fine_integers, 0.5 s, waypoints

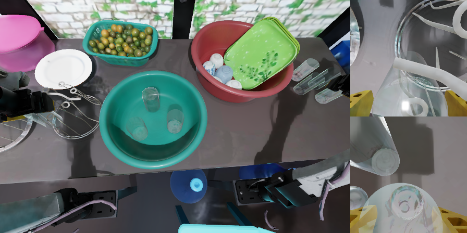R 357 -708 89, 43 -33 -84, -62 -79 -1, 53. L 284 434 150, 16 9 -98, 27 -96 -5, 69. Camera 65 29 570, 39 -7 -92, -7 -100 4
35667,-70824,8937,26941,-9379,8001,5331,28416,43421,15000,-30309,-4115,-2571,6874

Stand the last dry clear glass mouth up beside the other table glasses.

35596,-70724,7709,27010,-9419,7812,3978,28687,43490,14362,-30166,-3962,-3030,6770
